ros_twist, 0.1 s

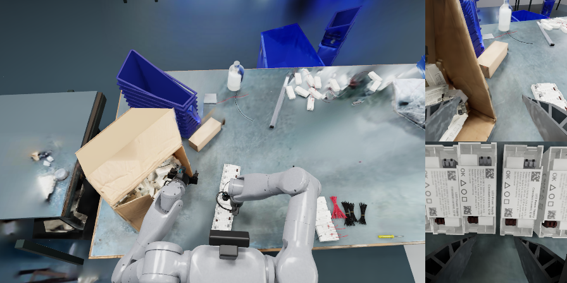R 346 -56 26, -1 0 -100, 99 -13 -1, 46. L 459 191 210, 82 -13 -56, -16 -99 -1, 78. Camera -85 33 1358, 53 3 -85, 5 -100 -1

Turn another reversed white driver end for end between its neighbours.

right_twist: {linear: {x: 0.003, y: -0.027, z: 0.050}, angular: {x: 0.00, y: 0.00, z: 0.00}}
right_gripper: {position: 0.046}
left_twist: {linear: {x: 0.000, y: 0.000, z: 0.000}, angular: {x: 0.00, y: 0.00, z: 0.00}}
left_gripper: {position: 0.078}
